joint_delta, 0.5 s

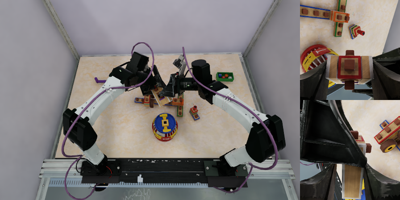R joints 28 85 67 -9 -42 22, 300 -9 242, 26 90 -34, 64 -43 -64, 44. L joints -34 96 93 -46 14 -53, 325 13 231, 39 -55 -74, 11 -77 63, 63. Camera -157 25 959, 50 4 -87, 1 -100 -4

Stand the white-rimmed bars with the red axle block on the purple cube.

R361467664142382359501 L492484488446460688487
